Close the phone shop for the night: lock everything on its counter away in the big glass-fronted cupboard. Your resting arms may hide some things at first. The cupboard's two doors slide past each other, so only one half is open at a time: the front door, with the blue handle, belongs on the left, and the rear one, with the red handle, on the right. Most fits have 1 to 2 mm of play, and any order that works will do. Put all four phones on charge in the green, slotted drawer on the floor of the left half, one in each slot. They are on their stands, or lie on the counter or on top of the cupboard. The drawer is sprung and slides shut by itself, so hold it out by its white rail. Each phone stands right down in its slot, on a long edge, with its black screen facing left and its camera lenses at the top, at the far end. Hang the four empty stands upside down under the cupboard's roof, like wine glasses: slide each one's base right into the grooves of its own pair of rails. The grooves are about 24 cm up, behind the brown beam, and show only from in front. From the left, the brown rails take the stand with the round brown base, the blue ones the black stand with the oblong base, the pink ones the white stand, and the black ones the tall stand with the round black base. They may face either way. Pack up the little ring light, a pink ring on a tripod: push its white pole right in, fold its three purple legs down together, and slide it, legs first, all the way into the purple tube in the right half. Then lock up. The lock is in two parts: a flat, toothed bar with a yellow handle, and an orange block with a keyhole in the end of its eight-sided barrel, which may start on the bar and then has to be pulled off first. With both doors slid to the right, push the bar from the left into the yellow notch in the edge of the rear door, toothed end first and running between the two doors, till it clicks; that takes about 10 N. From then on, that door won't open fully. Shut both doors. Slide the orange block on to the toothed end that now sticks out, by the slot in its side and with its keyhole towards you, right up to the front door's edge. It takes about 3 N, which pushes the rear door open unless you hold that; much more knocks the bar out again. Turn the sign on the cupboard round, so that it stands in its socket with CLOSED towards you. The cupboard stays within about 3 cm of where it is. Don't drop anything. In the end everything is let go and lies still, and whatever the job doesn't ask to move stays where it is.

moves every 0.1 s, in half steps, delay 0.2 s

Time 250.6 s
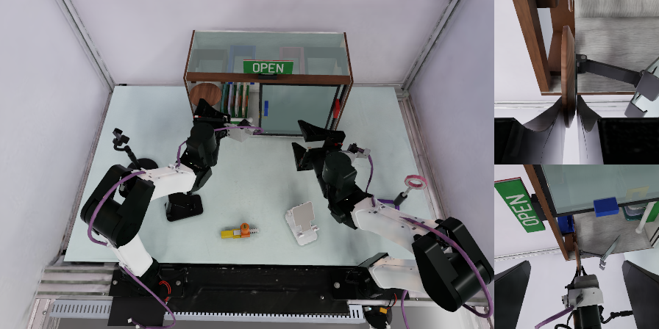C559 R530680385482509598490599489086 L462678412506499600500600501010

L500488500
L498494501
hold
hold
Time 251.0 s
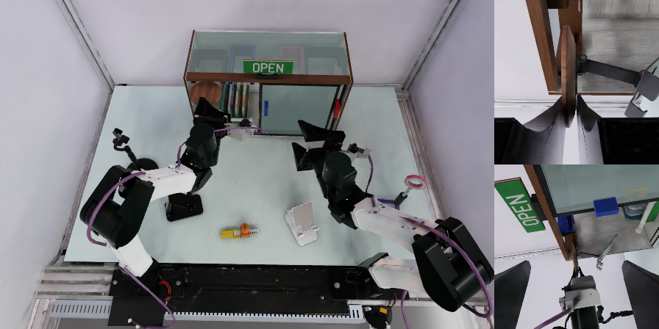C559 R530680385482509598490599489086 L463676411507496600500600504010

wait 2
L499504509
L498504515
L497506518
L501506523
L504506526
L504504532
L503506537
L504506532
L506508525
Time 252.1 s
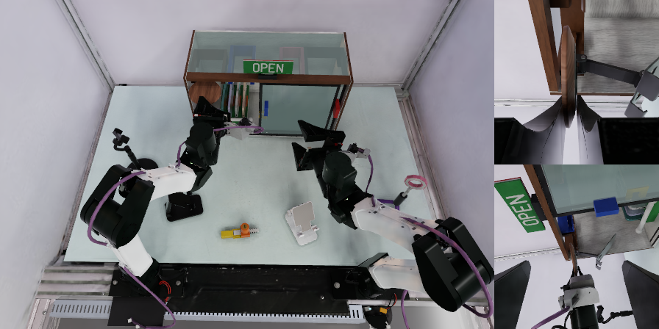C559 R530680385482509598490599489086 L462675412506496600500600504010

L507510521
L508508520
L508508520
L508508520
L506508519
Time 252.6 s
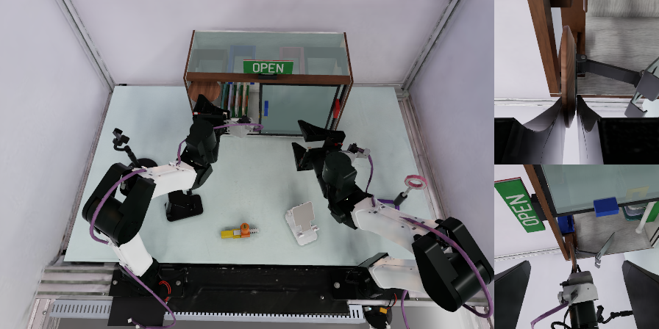C559 R530680385482509598490599489086 L462675414505495600500600505010

L504508511
L502504506
hold
hold
